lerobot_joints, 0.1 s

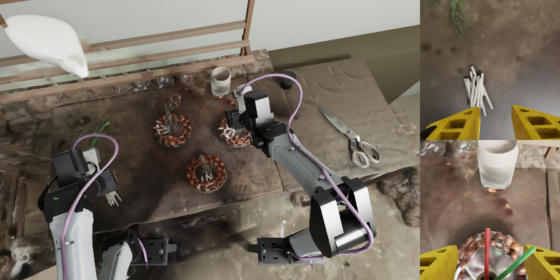R joints 21 95 63 -9 0 0, 435 -88 149, 71 26 -66, 35 -94 1, 55. L joints 21 53 46 -58 0 0, 198 326 150, 40 15 -90, 36 -93 0, 26. Camera 19 3 867, 39 0 -92, 0 -100 -1
{"right_j1.pos": 20.7, "right_j2.pos": 95.3, "right_j3.pos": 63.2, "right_j4.pos": -8.8, "right_j5.pos": 0.4, "right_j6.pos": -0.3, "right_grip.pos": 58, "left_j1.pos": 21.1, "left_j2.pos": 53.0, "left_j3.pos": 46.4, "left_j4.pos": -58.2, "left_j5.pos": 0.0, "left_j6.pos": -0.2, "left_grip.pos": 28}

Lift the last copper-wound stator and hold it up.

{"right_j1.pos": 20.7, "right_j2.pos": 96.0, "right_j3.pos": 62.7, "right_j4.pos": -14.0, "right_j5.pos": 0.3, "right_j6.pos": -0.3, "right_grip.pos": 59, "left_j1.pos": 21.1, "left_j2.pos": 53.0, "left_j3.pos": 46.4, "left_j4.pos": -58.2, "left_j5.pos": 0.0, "left_j6.pos": -0.2, "left_grip.pos": 28}
